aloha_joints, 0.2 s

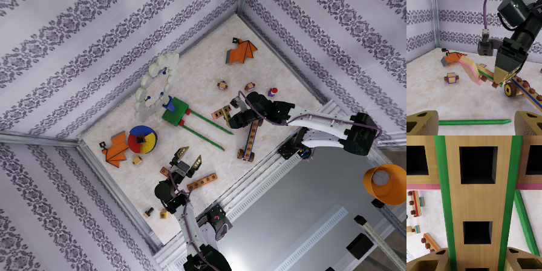R joints 22 80 46 -15 -30 43, 295 -89 124, 33 68 -66, 0 -69 -72, 31. L joints -1 80 30 46 72 1, 296 130 219, 26 -96 -3, -96 -26 5, 55. Camera 259 98 950, 9 -6 -99, -65 -76 -1
[-0.019, 1.395, 0.527, 0.804, 1.254, 0.011, 0.57, 0.390, 1.389, 0.807, -0.260, -0.524, 0.751, 0.32]

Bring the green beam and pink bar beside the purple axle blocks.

[-0.019, 1.395, 0.527, 0.804, 1.254, 0.011, 0.58, 0.357, 1.431, 0.909, -0.500, -0.389, 0.544, 0.00]
